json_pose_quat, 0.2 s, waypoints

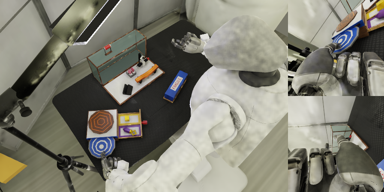R 496 -143 233, 99 7 -11, -1 -78 -62, 34, tips -42 -76 200, -38 -115 199, -18 -77 99, 1 -78 93, 19 -85 82. L 286 547 59, 94 -35 -1, -2 -4 -100, 3, tips -39 91 189, -40 101 190, -21 74 101, -1 77 95, 18 83 84. Camera -48 557 1043, 40 -33 -86, -64 -76 0
{"right": {"position": [0.496, -0.143, 0.233], "rotation": [0.244, -0.711, 0.222, -0.621], "gripper": 0.034, "thumb": [-0.042, -0.076, 0.200], "index": [-0.038, -0.115, 0.199], "middle": [-0.018, -0.077, 0.099], "ring": [0.001, -0.078, 0.093], "little": [0.019, -0.085, 0.082]}, "left": {"position": [0.286, 0.547, 0.059], "rotation": [0.389, -0.417, 0.575, -0.587], "gripper": 0.003, "thumb": [-0.039, 0.091, 0.189], "index": [-0.040, 0.101, 0.190], "middle": [-0.021, 0.074, 0.101], "ring": [-0.001, 0.077, 0.095], "little": [0.018, 0.083, 0.084]}}

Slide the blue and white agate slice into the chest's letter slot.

{"right": {"position": [0.495, -0.142, 0.233], "rotation": [0.243, -0.711, 0.222, -0.622], "gripper": 0.036, "thumb": [-0.042, -0.076, 0.199], "index": [-0.038, -0.114, 0.199]}, "left": {"position": [0.298, 0.538, 0.059], "rotation": [0.389, -0.416, 0.575, -0.587], "gripper": 0.000}}
